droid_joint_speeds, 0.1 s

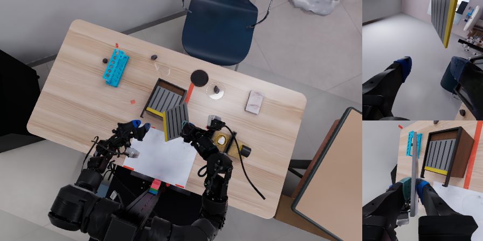R joints 19 20 -9 111 67 -27 -73, 328 -37 291, 47 71 -52, 14 -64 -75, 5. L joints 9 -16 2 68 41 31 -66, 286 106 226, 69 -61 39, 10 -45 -89, 54. Camera 216 -62 1137, 14 5 -99, 33 -94 0

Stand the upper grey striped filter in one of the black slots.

[-0.12, 0.13, 0.08, 0.07, -0.06, 0.06, 0.06, 1.00, 0.14, -0.02, 0.00, 0.28, 0.15, -0.06, 0.30, 0.40]
